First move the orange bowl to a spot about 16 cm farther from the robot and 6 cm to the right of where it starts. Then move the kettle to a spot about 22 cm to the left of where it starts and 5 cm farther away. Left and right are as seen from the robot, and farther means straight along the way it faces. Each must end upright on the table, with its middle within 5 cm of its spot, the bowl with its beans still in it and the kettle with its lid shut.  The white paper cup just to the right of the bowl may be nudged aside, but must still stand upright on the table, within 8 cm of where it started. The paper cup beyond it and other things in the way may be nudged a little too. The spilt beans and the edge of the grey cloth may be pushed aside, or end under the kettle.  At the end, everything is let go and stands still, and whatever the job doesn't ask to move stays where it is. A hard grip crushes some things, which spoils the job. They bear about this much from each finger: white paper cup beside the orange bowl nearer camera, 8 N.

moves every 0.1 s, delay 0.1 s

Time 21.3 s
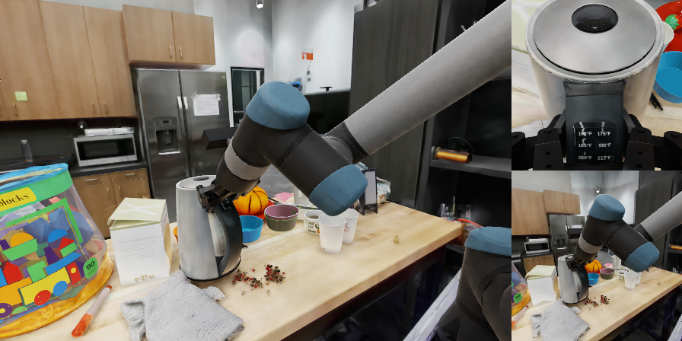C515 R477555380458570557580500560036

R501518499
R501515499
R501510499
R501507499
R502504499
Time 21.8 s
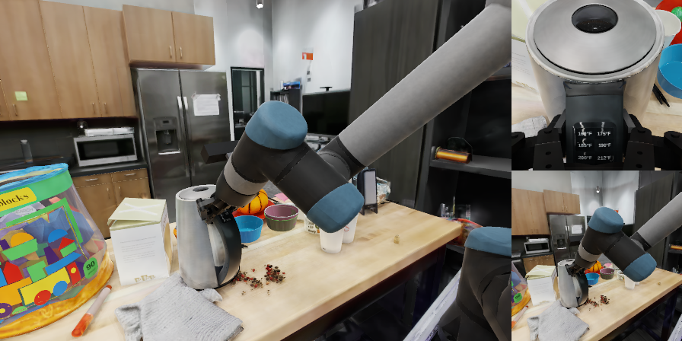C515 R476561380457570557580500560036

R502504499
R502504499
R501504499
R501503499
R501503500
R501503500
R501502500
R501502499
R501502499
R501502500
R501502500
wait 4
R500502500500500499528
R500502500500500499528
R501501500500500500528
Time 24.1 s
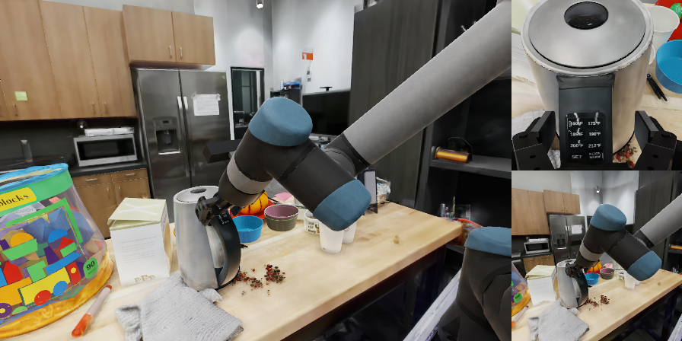C515 R479559378458571556580500560064

R515460479
R513454481
R509459486
R506468490
R503483495
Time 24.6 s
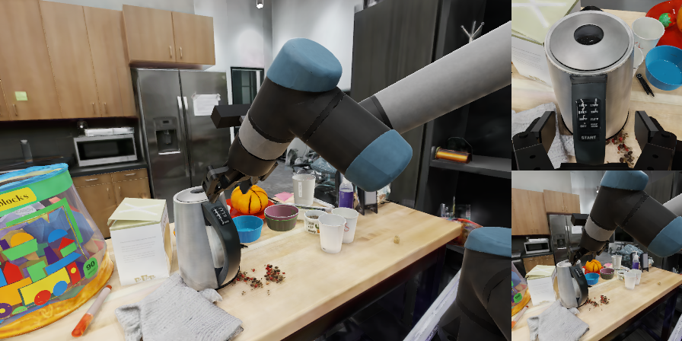C515 R485543370458571556580499560064

R501490498
R499496499
R499496500
R499496500
R499496500
R499497500
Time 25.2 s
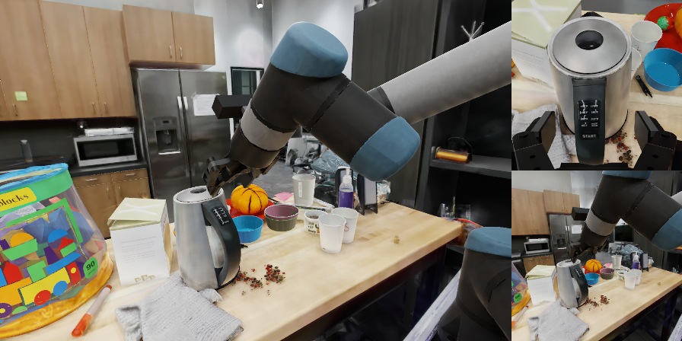C515 R485541369458571556580500560064

hold
hold
hold
hold
hold
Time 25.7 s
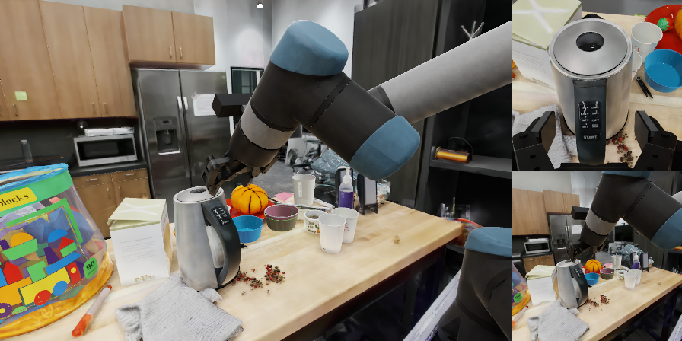C515 R485540369458571556580500560064

hold
hold
hold
hold
hold
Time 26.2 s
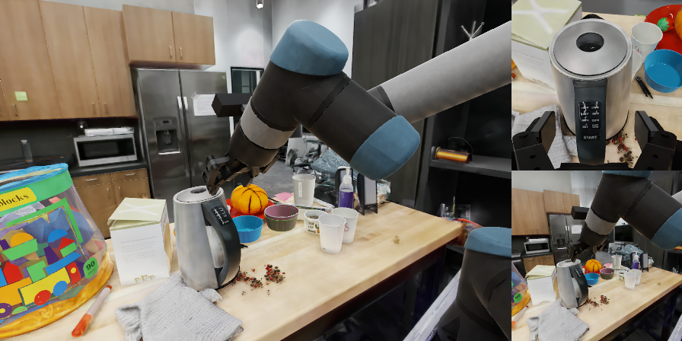C515 R485540369458571556580500560064

hold
hold
hold
hold
hold
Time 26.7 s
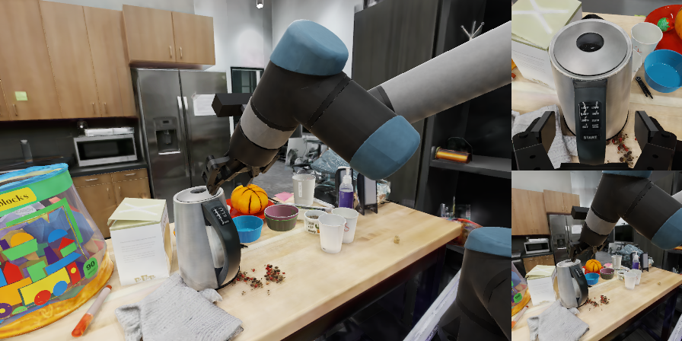C515 R485540369458571556580500560064

done
